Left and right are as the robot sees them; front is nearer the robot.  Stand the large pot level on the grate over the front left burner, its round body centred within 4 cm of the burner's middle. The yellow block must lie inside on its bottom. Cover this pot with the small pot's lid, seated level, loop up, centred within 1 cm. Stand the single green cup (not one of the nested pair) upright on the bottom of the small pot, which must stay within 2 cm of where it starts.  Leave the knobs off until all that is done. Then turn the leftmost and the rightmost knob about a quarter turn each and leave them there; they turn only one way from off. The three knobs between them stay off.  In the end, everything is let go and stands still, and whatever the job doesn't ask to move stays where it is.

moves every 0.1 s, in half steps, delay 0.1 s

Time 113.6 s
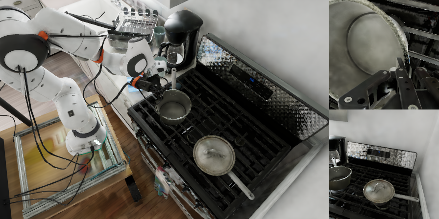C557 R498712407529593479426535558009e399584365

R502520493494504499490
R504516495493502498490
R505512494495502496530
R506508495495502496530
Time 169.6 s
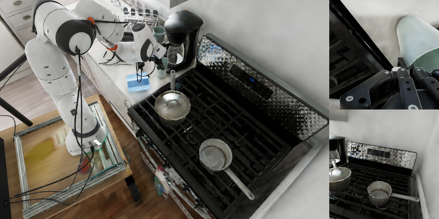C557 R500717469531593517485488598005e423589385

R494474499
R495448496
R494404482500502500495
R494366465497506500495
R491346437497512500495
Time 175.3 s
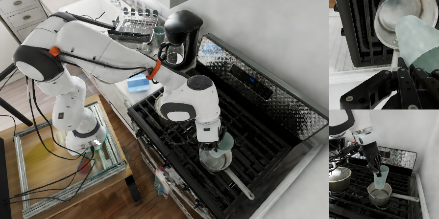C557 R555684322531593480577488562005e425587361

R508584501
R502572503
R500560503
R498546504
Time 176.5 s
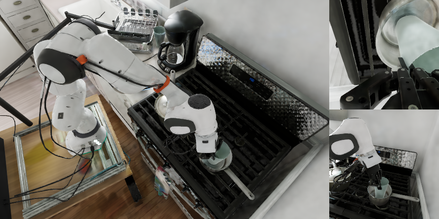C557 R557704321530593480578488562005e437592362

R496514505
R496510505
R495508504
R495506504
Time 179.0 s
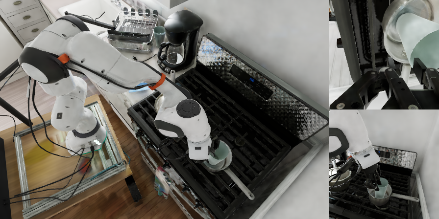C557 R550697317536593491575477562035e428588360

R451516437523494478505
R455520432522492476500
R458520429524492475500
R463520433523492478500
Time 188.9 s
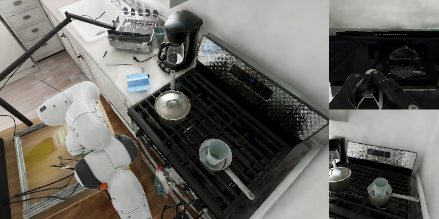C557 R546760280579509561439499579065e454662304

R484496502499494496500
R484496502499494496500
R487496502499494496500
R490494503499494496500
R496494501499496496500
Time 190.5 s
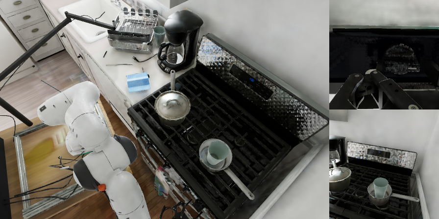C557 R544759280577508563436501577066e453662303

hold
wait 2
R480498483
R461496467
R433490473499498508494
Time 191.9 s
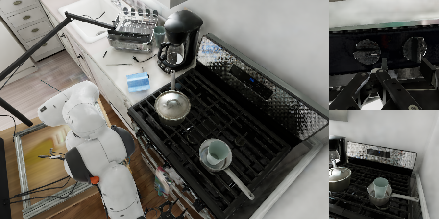C557 R525755283568526569431491572050e453645307

R434458579489500543493
R430456581489500545493
R436460575491500542495
R434458579488500541493e478378581
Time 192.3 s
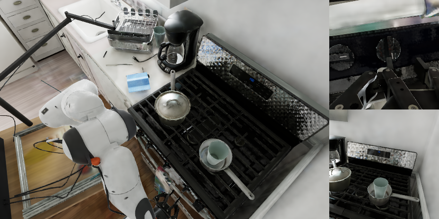C557 R517752292558541570430482569039e455631316

R433460581488500541493e469382583
R432460580488500538493
R430460584488502538493
R428462588488502538493
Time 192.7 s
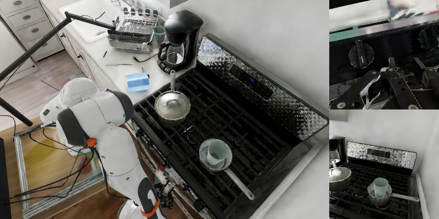C557 R510749301548552570431473567032e454620323

R426466592488500538495
R443470571491502529500
R443472571492502526494
R440476574490504527494
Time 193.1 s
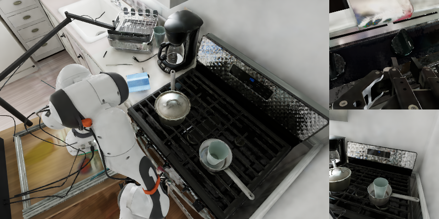C557 R501746313535563570434464566024e450609334

R432478583490502530500
R445478570489504523500
R446478575489502523494
R442480577489502523494
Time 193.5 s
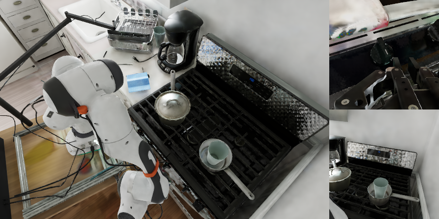C557 R494746322525569568437458565018e447603340

R436482585489502525500
R447482569491504519500
R447484573491504519495
R444486576491504519495
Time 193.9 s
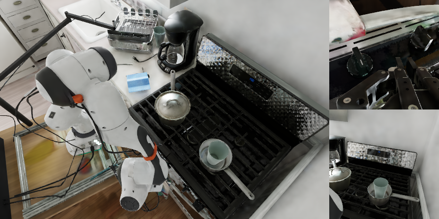C557 R488745332516573567439454565012e442598346

R438490585491504522500
R449488570492504516500
R450490574492504516500
R448492578492504516500
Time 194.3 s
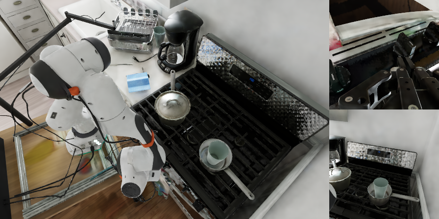C557 R481746342508575565443450565007e439595350

R444496583490502517500
R452496573491502514500
R457494566491502512492
R461494556492504509492
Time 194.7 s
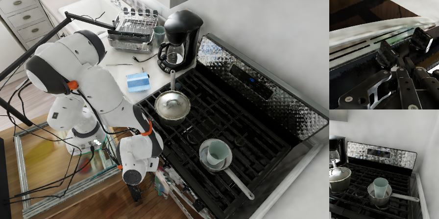C557 R475747352501577564446446565006e435592353

R464494549492504509494
R468494544493504508500
R471492539493506508500
R476492532494506505500
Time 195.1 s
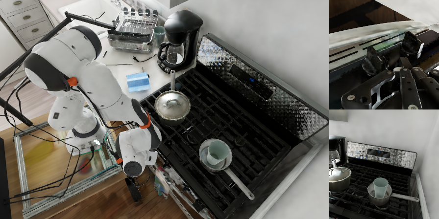C557 R471748357497577563447445565000e434591355

R479492528494506505500
R480492527492506503500
R480492527492506503500
R480494527494506505500
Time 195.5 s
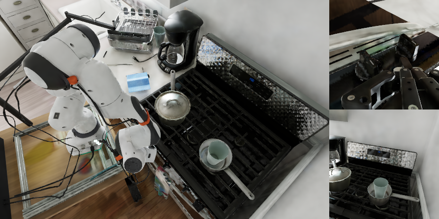C557 R469748361495578563448444565000e433591356

R482492523494506502500
R487492517494506502500
R489492513494506502500
R491490512493506500500
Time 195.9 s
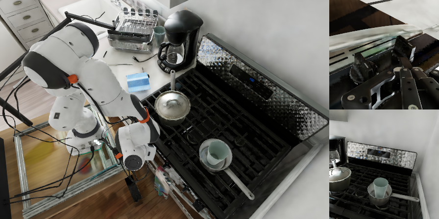C557 R468748363493578562449444565000e432590356

R492492509494506499500
R490490510494506499500
R493490510497506500500
R496490508
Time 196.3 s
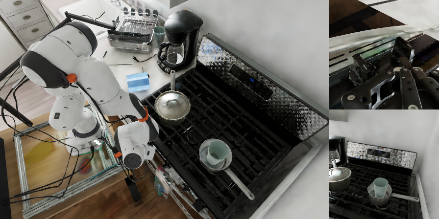C557 R467748363494579561450445566000e431590357

R501494504
hold
hold
R503504498
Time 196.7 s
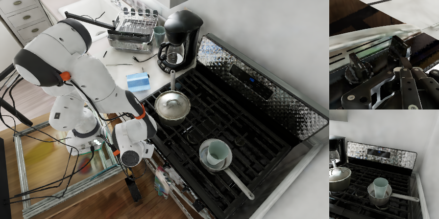C557 R467747364495579561450445567000e427589357

R502504496
R502504496
R502504496
R500504497
R500504497
R502504499
R502504499
R502504499
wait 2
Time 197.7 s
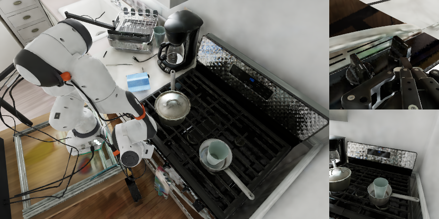C557 R467747364495579561451445568000e428589357

hold
hold
hold
hold
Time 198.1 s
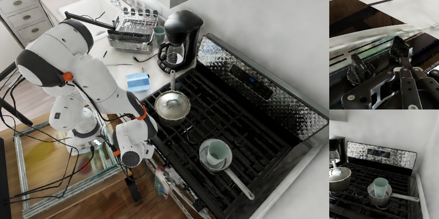C557 R467747364495579561451445568000e429589357

hold
R509520508
R517542517
R513552515
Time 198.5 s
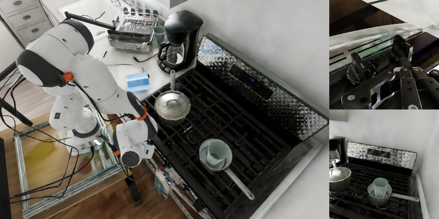C557 R468748364496579561451445568000e430590357

R505560511
R496548508496496505500
R492534506
R487516512
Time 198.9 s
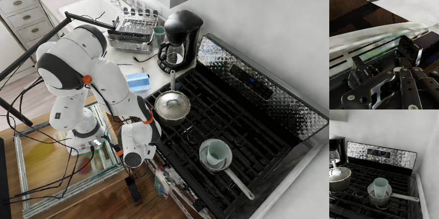C557 R469754367496578562451444567000e438593358

R484504519
R477498527
R468496534
R463492537
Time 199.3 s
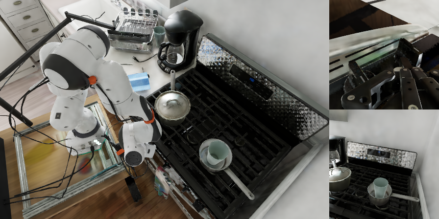C557 R467756369494578562451444567000e441594359

R461486538
R471484529
R468482531
R465482533
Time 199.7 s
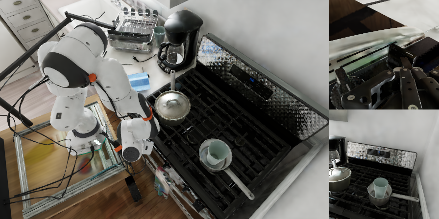C557 R465756372494579561451444567000e440593360

R463484534
R464486532
R467490526
R471492519
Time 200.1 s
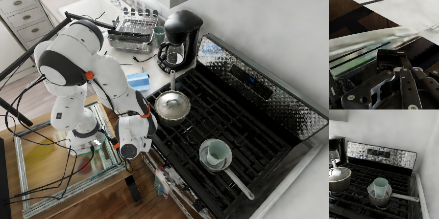C557 R462755376495578562451444567000e437592361

R477496512
R478500511
R480502510
R480506507
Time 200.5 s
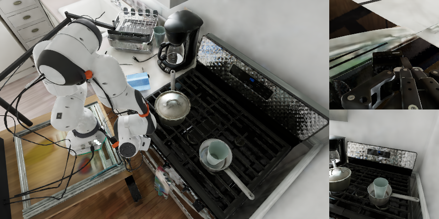C557 R461755377495578562451444567000e436592361

R482510506
R482510503
R482510503
R481510501
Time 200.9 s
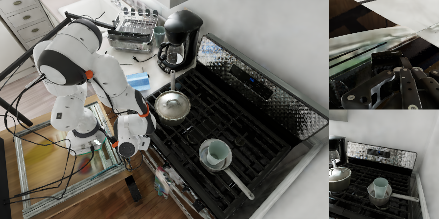C557 R461755378496578562451444567000e437592361

R481508501
R483508500
R483508500
R483508500
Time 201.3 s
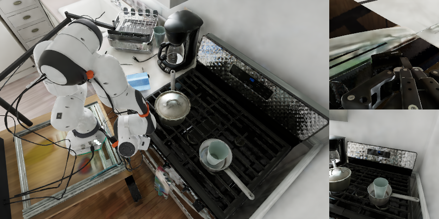C557 R461755378496579562450445567000e437592362

R484506499
R490502497
hold
R503498498
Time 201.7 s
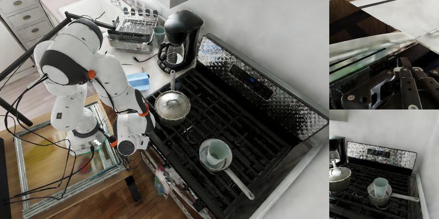C557 R459756378494579560451445567000e437592362

R506498498
R507496500
R507496500
R507496500
R507496500
R507496500
R507496500
R507496500
R507496500
R504496499
hold
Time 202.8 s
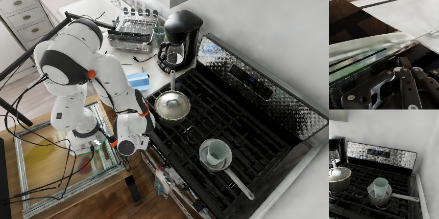C557 R459756378494580560450445568000e437592362

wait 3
R497498502
R497498502
R496474498
R497448492
R510416463502500499540
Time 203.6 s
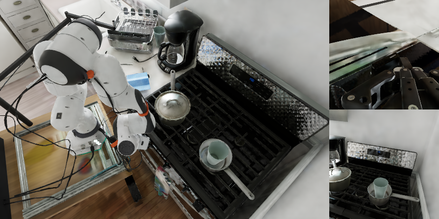C557 R459755377494580560450446568000e435591361

R525390437502502499540
R540378416502506496540
R547374408504506495540
R534408438503506498540
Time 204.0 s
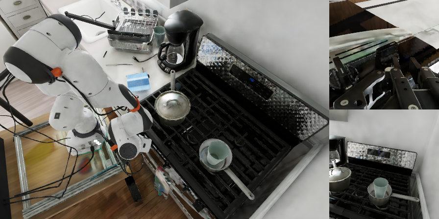C557 R462745369492580559450446567021e421587358

R520444466503504500540
R503478490502500503540
R496496501502498506535
R492500503503498508525
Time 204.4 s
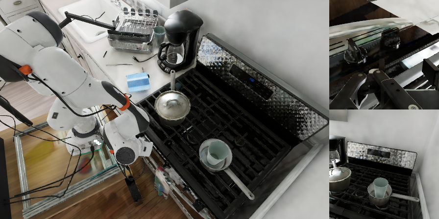C557 R467733361498580560450448569059e407585358

R493502500503498508515
R496502501502498506506
hold
R502502496
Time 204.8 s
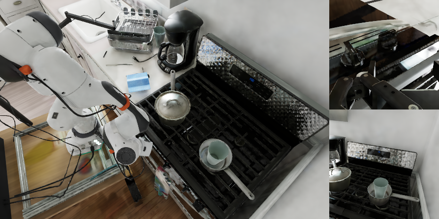C557 R466733362496580560450446568084e407585358

R503502498
R504502499
hold
hold
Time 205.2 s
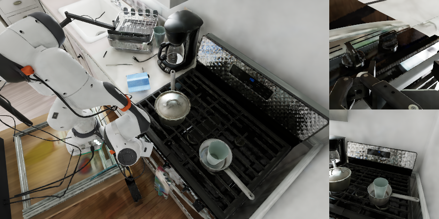C557 R466733361495579561451445568084e408585357

hold
hold
hold
hold
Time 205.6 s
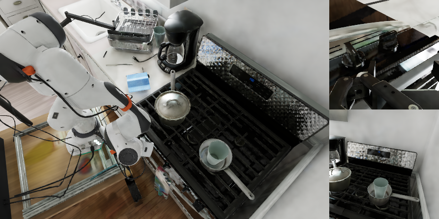C557 R466734361494579560451445567084e409585357

hold
hold
hold
hold
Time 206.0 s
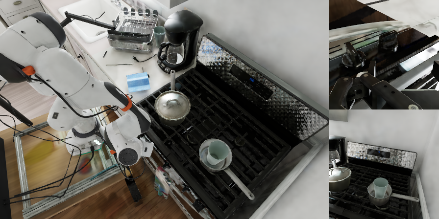C557 R466734361494579560451445567084e409585357

hold
hold
hold
hold
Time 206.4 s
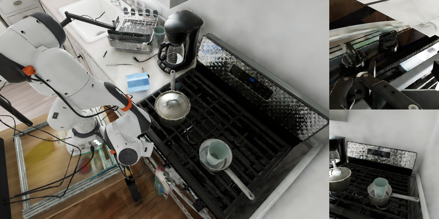C557 R466734361494579560451445567084e409585357

hold
hold
hold
hold
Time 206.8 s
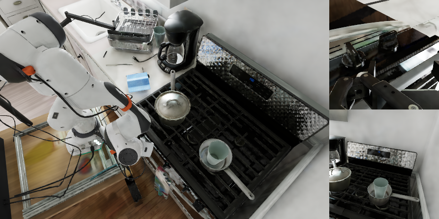C557 R466734361494579560451445567084e409585357

done
